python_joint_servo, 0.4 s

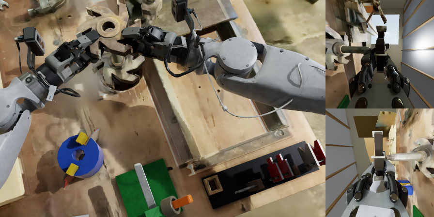R joints -9 -55 -3 -78 77 -12 9, 600 11 206, 59 80 -5, -4 -3 -100, 18. L joints 21 -52 -16 -64 -69 -12 -34, 611 81 207, 50 -87 -5, 2 -4 100, 18. Camera 223 42 798, 30 -9 -95, -29 -96 0
right.servo_j([-0.160, -0.962, -0.055, -1.354, 1.353, -0.216, 0.154])
right.gripper.move(0.018)
left.servo_j([0.363, -0.912, -0.276, -1.124, -1.212, -0.215, -0.601])
left.gripper.move(0.018)

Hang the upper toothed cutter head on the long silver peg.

right.servo_j([-0.158, -0.961, -0.051, -1.355, 1.349, -0.228, 0.155])
right.gripper.move(0.000)
left.servo_j([0.363, -0.914, -0.284, -1.123, -1.216, -0.225, -0.601])
left.gripper.move(0.000)
